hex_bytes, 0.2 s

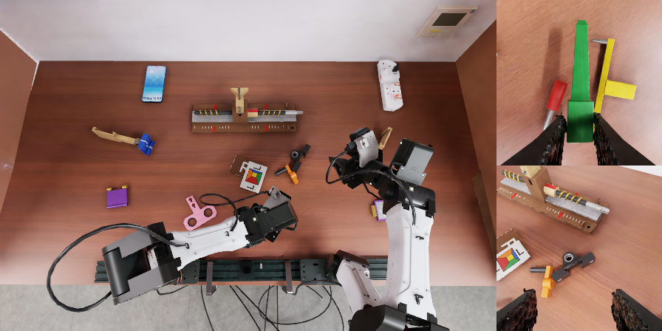R 247 692 256, -44 64 63, 86 8 51, 50. L 65 855 114, 25 93 26, 82 -7 -57, 19. Camera 903, 0 95 31, 100 0 0

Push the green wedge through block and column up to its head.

8008008008008008007017F47FE8088057F67FBFFF
